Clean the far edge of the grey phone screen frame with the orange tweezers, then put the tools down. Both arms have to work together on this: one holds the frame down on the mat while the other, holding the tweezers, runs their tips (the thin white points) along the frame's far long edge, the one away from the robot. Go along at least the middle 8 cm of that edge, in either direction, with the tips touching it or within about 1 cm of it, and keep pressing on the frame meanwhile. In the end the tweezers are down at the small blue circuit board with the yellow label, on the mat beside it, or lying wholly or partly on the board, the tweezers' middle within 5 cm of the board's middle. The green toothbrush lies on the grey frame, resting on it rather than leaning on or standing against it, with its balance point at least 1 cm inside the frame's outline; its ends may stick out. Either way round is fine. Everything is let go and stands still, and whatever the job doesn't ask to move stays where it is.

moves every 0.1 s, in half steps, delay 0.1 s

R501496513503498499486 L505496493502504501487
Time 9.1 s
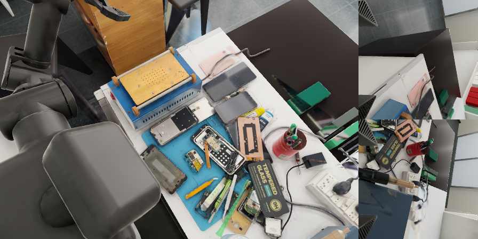C567 R559634225555560559574499432104e472620138 L465666425582557503505498400103e390668353

R501494523506496499486 L509494487503508502487
R499494529506494502488 L513492482502510504490
R499496526504496501494 L511494484502508504500e475474505
R502494526504496501471 L511494484502508504474e471472504
R499496529504496501472 L506498485504510508475
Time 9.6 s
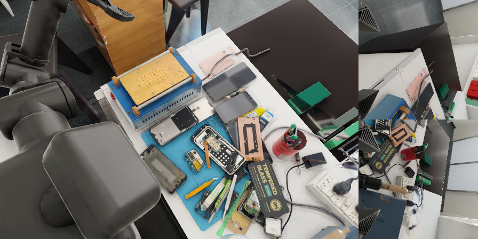C567 R560632231553557563576501435087e475619137 L467664421582558499499500400088e388665354

R501494530506494502477 L511494484504510505480
R498496530506494502491e524504497 L514494480502510504493
R499494529507494500500 L514494480502510504500e484478506
R501492530507496500500 L513492482505510503500e481474506
R501492530506496499500 L509494484505510506500
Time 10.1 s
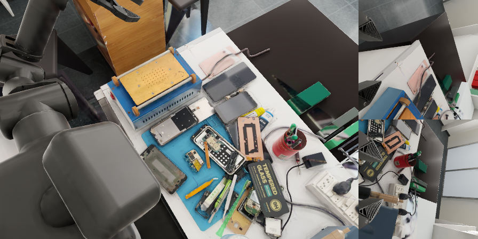C567 R560630238551553568578505438062e479619136 L470663417580560494491502400066e385661355

R498498520 L505498489502506504500
R498498520504496501476 L508496489502506504474
R499496526506496502476 L511496484502510504474
R498496530506494502482 L514494480502512504480e488476506
R497496529504494501494 L513494482502510504493e487474505
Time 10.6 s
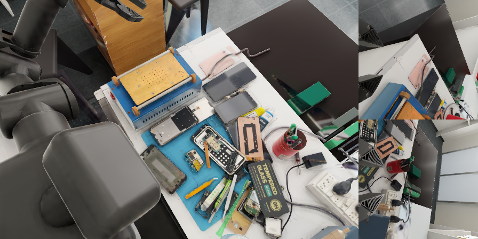C567 R560628244549549572580508441042e483618136 L473661414577563490483505402045e384657357

R497496529504496501500 L507496486504508505500
R498496530506496502500 L510494482505508503500
R497498532505494503500e533502501 L511492481503510502500
R497500525503496502500e530504502 L510494485502510504500
R497494525506496502491 L510496485502508504479e493476507
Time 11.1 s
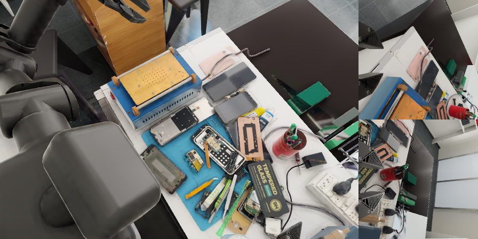C567 R560627251545547576582511444039e490617136 L475659410574565486476507403041e382653359

R496494527506498502491 L510494482502508504479e491476506
R494496530505496503493 L507498483504510505485
R493500531504496505500 L508496481504510505495
R496498531504496505500 L509496480502510504500
R494498530505496503500 L509496480502510504500
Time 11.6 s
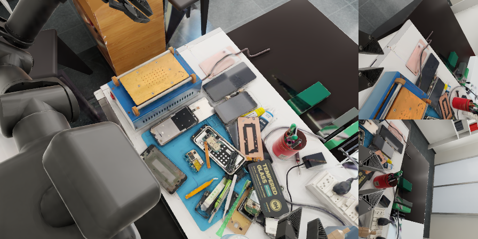C567 R559625258542544579583516447031e496617137 L478658406571568482468508406021e382649360

R497498529507498505500 L511496481504510505500
R495502525504498505500 L510496482503508502500
R492504526501496506500 L508496481503510502487e492480504
R491502528504496505500 L506498480502510504487e492476504
R492498529504498505500 L503500482504508505491
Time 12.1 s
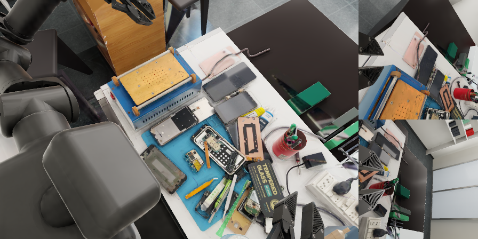C567 R558624265539542582584521450031e502615138 L480656401568570478460510409014e382646362

R492504529503498507500 L506498480504510505500
R490502532503498507500 L506496480504510505500
R491502530503498507500 L508498479502510504500
R488502531504496505500 L508498479502510504500
R491502523504498505500 L505498482502508504500
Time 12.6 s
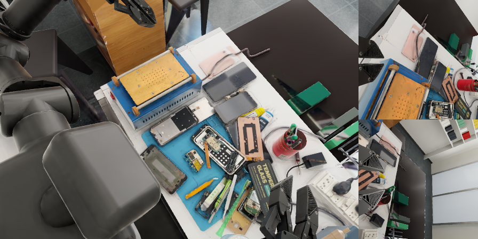C567 R556623272536541584584526452031e510614140 L481656397564573475453511412008e382643363

R490508522502498508500 L504498481503510502500
R489510526502498508500 L505500479503510502500e493480503
R489510529502500508500 L505502479502510504500e493478503
R485512529499500509500 L502504480503510507500
R485512529499498509500 L502502477504510505500
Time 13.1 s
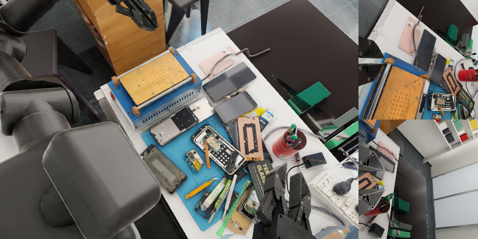C567 R554625279533541585582532452031e517614142 L482655392560575472446512417008e381639364

R485510529502498508500 L503498478505510503500
R488510528502498508500 L505498479503510502500
R487510522500498507500 L504498483502508504500
R488512521499500509500 L501500481502508504492
R488516521498500510500 L500502478502510504492
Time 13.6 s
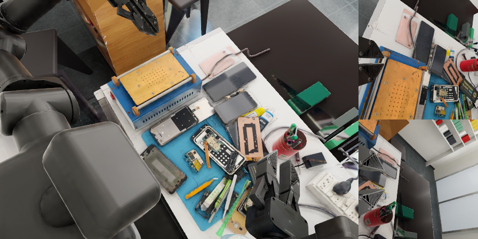C567 R552626285530543585580538453031e525614147 L483655387555578470440512421006e382637365

R482520522496500509500 L502502477504510505500e496484502
R485520521496500509500 L502502477504510505500e496480502
R481520523498500510500 L502502477504510505500
R484520523498500510500 L502504477502510504500
R481520523496498509500 L500502476503510502500
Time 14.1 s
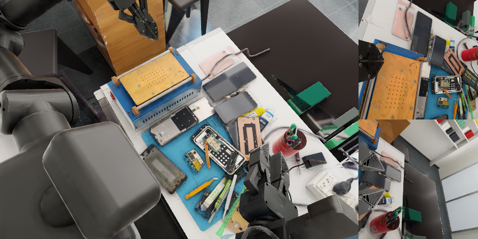C567 R548630290527547584576543452031e533615152 L484655382550580468433512427000e382634366

R486516517496500509500 L501502481503508502500
R488518514496502509500 L501500481502508504500
R486524513494502508500 L500500478504510505500
R481528514494500508500 L500502476505510503500
R481526514493500510500 L502502477503510502500
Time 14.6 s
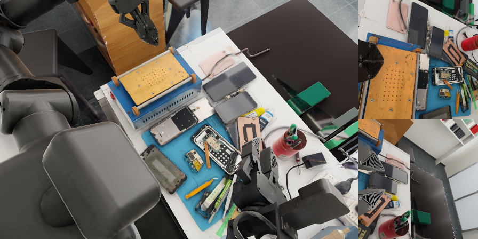C567 R545635294525552582573546449031e540616157 L484655377545583466427512433000e383633367

R481526514492500509500 L502502477502510504500e501482503
R483524515493500507500 L500502476504510505500e501480506
R484526513493502510500 L500504476504510505500
R489518509495502507500 L500502483502508504500
R487520505494500505500 L500500483502508504500
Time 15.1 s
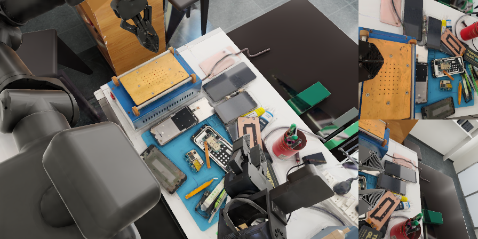C567 R542640297522558578569548445031e546618164 L484655371540585465422512439000e383630368

R485526504493500507500 L500502478502510504500
R482528505492502509500 L501502474503512502500
R482530505490502508500 L501502474505512503500
R479528505491500506500 L499502473504510505500
R481528506490500508500 L501502474504510505500
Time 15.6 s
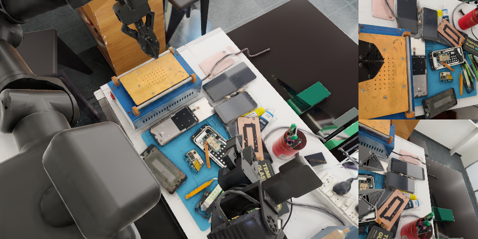C567 R538646299520564574565548441031e550619169 L484655366535587464416511446000e385628369

R482528505490502508500 L502500477502510504500
R486526503491502506500 L500500476502510504500
R484528499491502506500 L501502474504512505500
R482530497489502505500 L501502474504512505500
R480530498489500505500 L499502473504512505500
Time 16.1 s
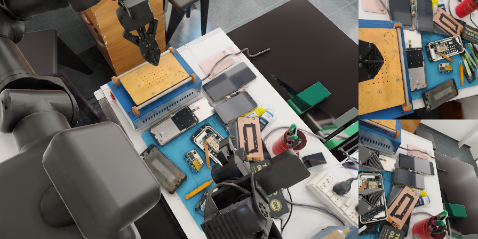C567 R535652299518571568561546436031e553621175 L485655360528589464412510454000e387626371

R480530498489500505500 L499500473505512503500
R482530495488502506500 L501500474505512503500
R483524496491500506500 L500500478502510504500
R485524494491500503500 L502500477502510504500
R486528493488502504500 L501500474502510504500
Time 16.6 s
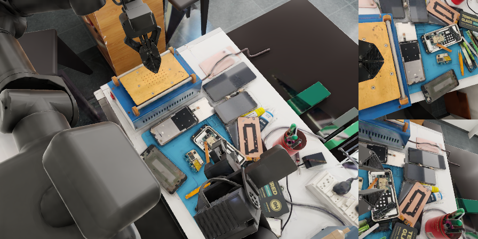C567 R531658298516577561559542431031e556622181 L485655354522591464408508463000e390622373

R483530493488502504500 L501502474505512503500
R483528493489502505500 L501502474505512503500
R481528492489502505500e508494520 L501500471504512505500
R482528490488502504500e508490523 L501500471504512505500
R489518492490500500500 L501500481503508502500
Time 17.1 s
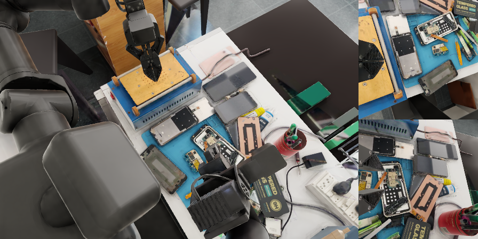C567 R528665296515583553556537426031e558623186 L485656348515593465404505472000e393618375

R489518492492500502500 L501504481503508502500
R491520489490502500500 L500506476505510503500
R487524486489502502500 L499506470504512505500
R485524487489502502500e506484519 L499506470504512505500
R486526485487502501500e506480519 L499508470504512505500
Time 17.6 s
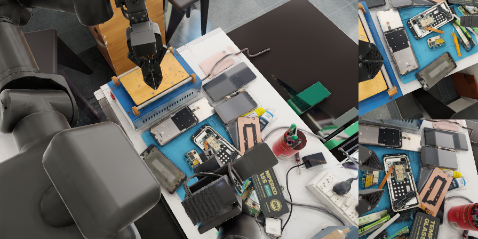C567 R526670294515588545554531422031e560623190 L485656342510594467402504480000e397615376

R487522486488500499500 L499508470504512505500
R491516489492500502500 L499506477503508502500
R491514489492500502500 L498510479503508502500
R492516487490502500500e504478515 L497514476502508504500
R490518486490502500500e503474517 L495518475502508504500
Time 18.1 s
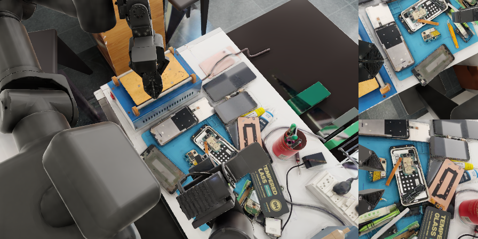C567 R523675290515592537553524419031e561621194 L485658335505595469401502488000e401611377

R495514487491500499500 L495518475502508504500
R493516485491500499500 L494518474502508504500
R491516484490502498500 L494518474502508504500
R491516484488502499500e502476521 L495518472502508504500
R492514487492500502500e501470516 L495516475502508504500
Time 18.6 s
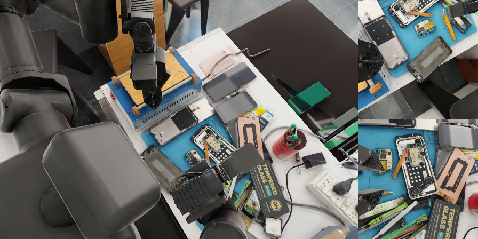C567 R521679287516595528551517416031e562618198 L484662329501596471400500495000e405608378

R496512488494500498500 L495518479502506504500
R494514488491500499500 L495522479502504504500
R492514487490500500500 L493524478501504503500
R494514488491502499500e501478520 L492524477501506503500
R495516487491502499500e501474520 L492522477502506504500
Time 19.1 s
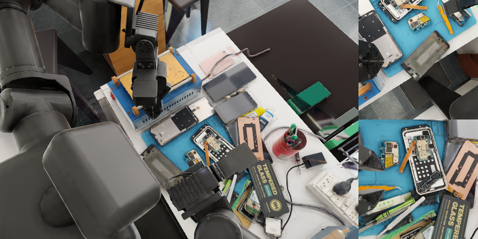C567 R520683284516596521551511414031e562614202 L484667324498596473400498499000e409605379

R495512487491500499500 L493522478502506504500
R495512487493502500500 L493522478501506503500
R495514487493502500500 L493522478
R494512488493500500500e499484516 L492522480502504504500
R494510491e498480513 L492522480
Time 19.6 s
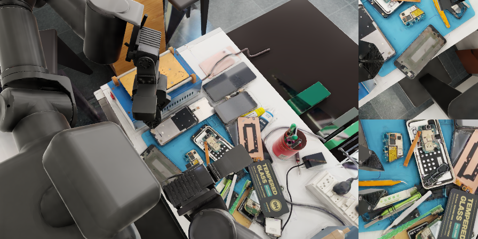C567 R518686281516598514549505413031e562611206 L483672319496596474400496503000e414603379

R499504497497500498500 L494520481502504501500
R498504496 L494518484502504501500
R498504496 L493516485
R499504494497502501500 L493516485501504503500
R499504494 L495514487
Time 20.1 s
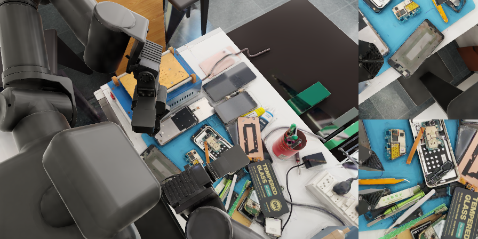C567 R518687280517598512549503413031e562609208 L482676315494597475400495505000e419601380

R498504496496500499500 L496512488
R498506496e499488509 L495512489502502501500
R498506496e498488506 L494510491
L496508492501504503500
L497506493
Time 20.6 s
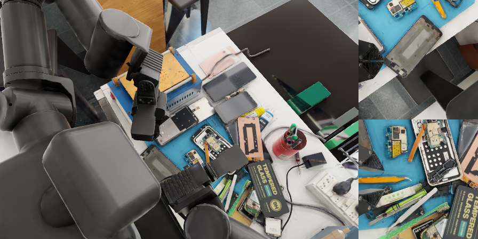C567 R517688279517598510549501413031e562608210 L481679312493597476400495507000e423600380

L499508494
L497508493
L496508492
L496508492500502500500
L496508492
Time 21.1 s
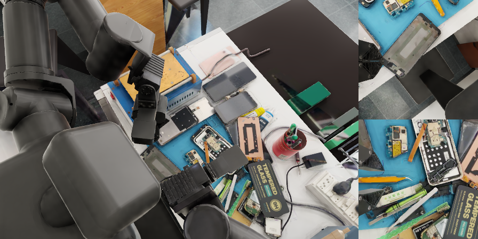C567 R517688279517598510549500413031e562607210 L481681311492597476400494508000e425599380

L496508492502502501500
L496508492
L498508492
L497508493499502502500
L496504495
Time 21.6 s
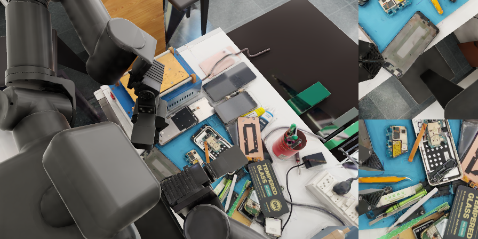C567 R517688279517598510549500413031e562607210 L481682309492597477401494509000e428599379

L497502498e502490497
Le502490497
hold
hold
hold
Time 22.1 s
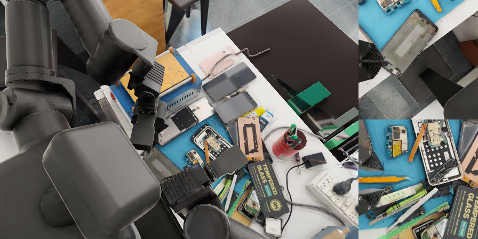C567 R517688279517598510549500413031e562608210 L480683309491597476401493509000e428598379

R497516498499500502492
R494532498499498502492
R495536497497498501492
R497534498
R500524500
R499518497
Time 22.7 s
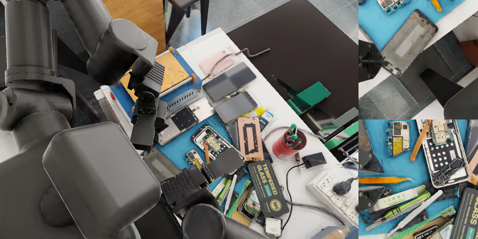C567 R516695278517598510550500413022e562610213 L480683309491597476401493509000e428598379

R500514500e500492507
R500512500e499490509
R504504501501500498478
R504502501501500498478
R501502498500500500486
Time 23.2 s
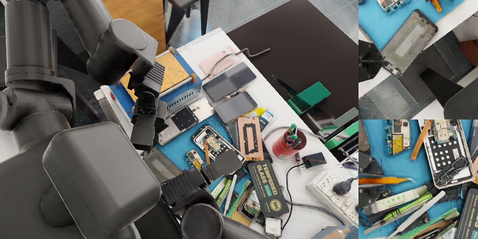C567 R516697279517598510550500414013e562609214 L480683309491597476401493509000e428598379

R501502498499502502489
R501502498499502502489
R501502498498500499489
R501482498
R501462498
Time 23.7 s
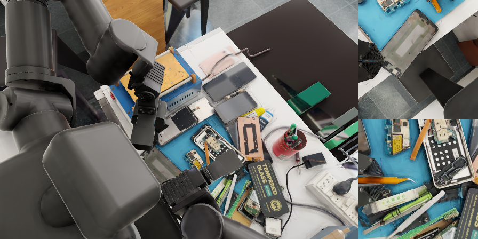C567 R516697278516598509550500413011e562609214 L480683309491597476401493509000e428598379

R502452504
R504456505
R504474505
R504490505
hold
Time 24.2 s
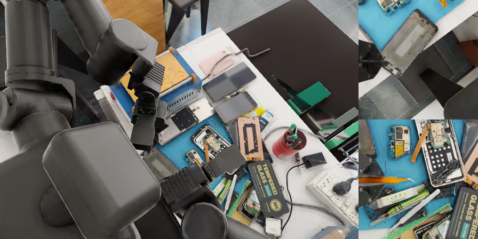C567 R516689278517598509550500413011e561606211 L480683309491597476401493509000e428598379

hold
R498498503501494503490 L500508500
R494498505500486507490 L499516497
R490498510502478511490 L496520495
R488496514503472514490 L493520495
R485496514500470514490 L493520495
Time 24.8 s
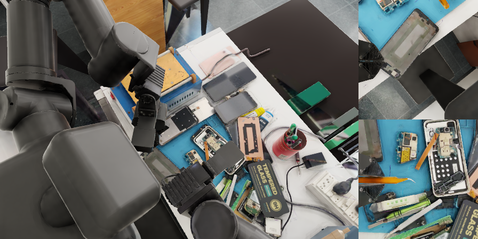C567 R514689279509599511562503421011e561606207 L481685308492597476401494509000e429598379

R486496517501468513490 L493522495
R486498517503468514490e503520492 L493522495
R487498515501468516490e504522498 L493520495
R484498516501468516490 L495520497e514494497
R483498517501468516490 L495520497e514494497
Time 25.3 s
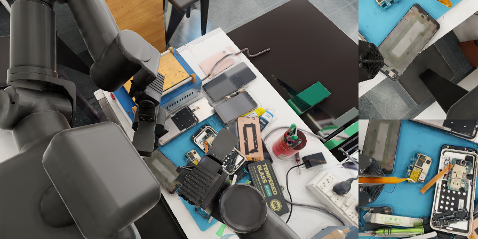C567 R509688282493599512582513444011e562609206 L480690307492597476401494509000e432600379

R481498516501468516490 L496518499
R484500516500468514490 L497516501
R481500516500466514490 L497516501
R477500518501466516490 L497516501
R476502517503468514490 L498512499
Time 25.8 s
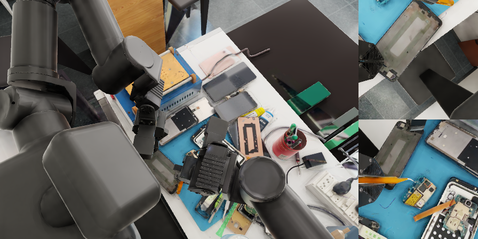C567 R503688285476597507593525472011e562610213 L479694307492597476401494509000e434600379

R476504517501472513490 L498508499
R482502512500480510490 L497506501
R484502513502482508490e494494537 L499506502e505490496
R482502512502478508490e493492541 L499504502e505488496
R485502511500478507490 L498506503
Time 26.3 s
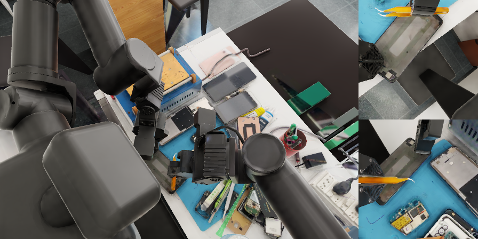C567 R497688288465594501593535494011e561613223 L479696307491597476401494510000e435599379

R492500509499488504490 L498506503
R490500508499490504490 L498506503
R487500508500486507490 L498506503
R484502509502484508490e491500530 L498506503
R486502510500486507490e492496529 L498504503
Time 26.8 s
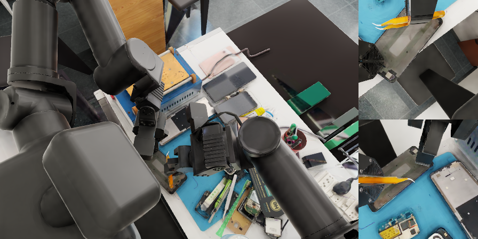C567 R494688290460592496591540507011e560614231 L479696307492597476401494510000e435599379

R497500505501492503490 L498504503
R495504507502496501490 L498504503e505490496
R492504504501496503490 L498504503e505488496
R491506503501494503490 L498504503
R494506505e495496514 L498504503
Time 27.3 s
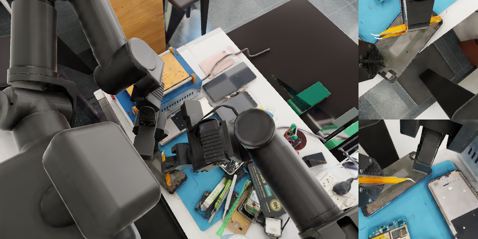C567 R492689291458590493589543514011e559614235 L479696307492597476401494510000e435597378

R491506506499496502490e495494514 L498504503
R495506507500496500490 L498504503
R498504503 L498504503
R496504502 L498504503
R495506504 L498504503
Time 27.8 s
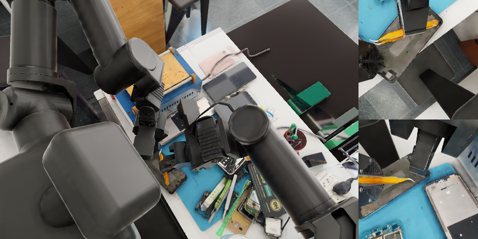C567 R491690292457590492589543516011e558614238 L479696307492597476401494510000e435597378

R494508505 L498504503e506488495
R495508504 L498504503e506486495
R495510504 L498504503
R495508504 L496504502
R497506501e497492505 L496504502
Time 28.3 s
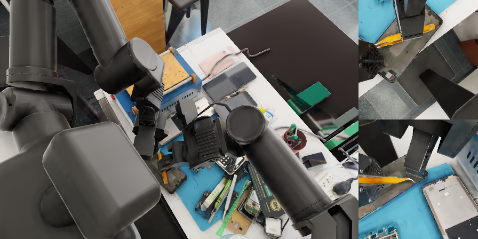C567 R489692292457590492588544516011e558615239 L479696307492597476401494510000e435595378

Re498490503 L498504503
L498504503
L496504502
L496504502
L498504503
L498504503
L496504502
L496504502
L498504503
L498504503
L496504502
L496504502
R511500491 L498504503
R522500479 L498504503
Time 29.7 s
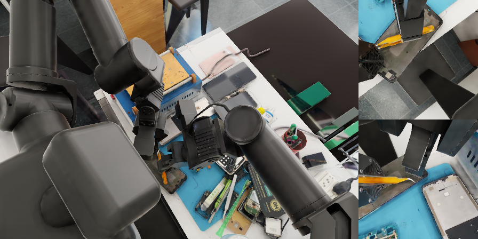C567 R489692292457590492589544516011e558614238 L479696307492597476401494510000e435595378

R531498473 L496504502
R531498470 L496504502
R531500470 L498504503
R531500470 L498504503
R529498472e507492466 L496504502
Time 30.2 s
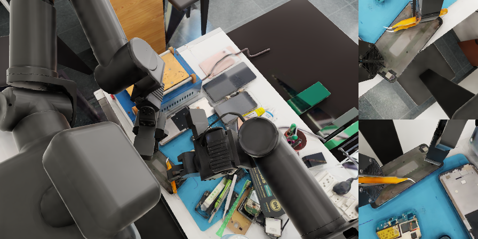C567 R497692285458590492589543516011e560615230 L479696307492597476401494510000e435595378

R529498472e507488466 L496504502
R535498471 L498504503
R533500470 L498504503
R517498483 L496504502
R513494485 L496504502
